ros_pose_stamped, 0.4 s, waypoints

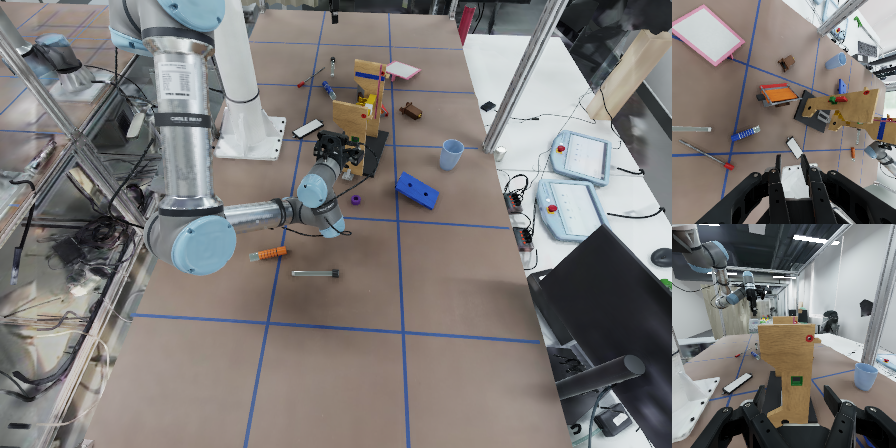R 396 -283 248, 25 93 -26, 97 -26 -1, 88. L 328 323 345, 9 -45 -89, 17 -87 46, 33. Camera 414 -1141 1008, -3 58 -82, 100 6 0
right_pose: {position: {x: 0.3957, y: -0.2825, z: 0.2477}, orientation: {x: -0.630, y: -0.482, z: -0.481, w: 0.373}}
right_gripper: {position: 0.0876}
left_pose: {position: {x: 0.3282, y: 0.3231, z: 0.3446}, orientation: {x: 0.967, y: 0.092, z: 0.023, w: 0.235}}
left_gripper: {position: 0.0329}

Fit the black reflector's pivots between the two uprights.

right_pose: {position: {x: 0.3531, y: -0.2069, z: 0.3688}, orientation: {x: -0.698, y: -0.487, z: -0.413, w: 0.324}}
left_pose: {position: {x: 0.3283, y: 0.3230, z: 0.3447}, orientation: {x: 0.967, y: 0.092, z: 0.023, w: 0.235}}
left_gripper: {position: 0.0328}
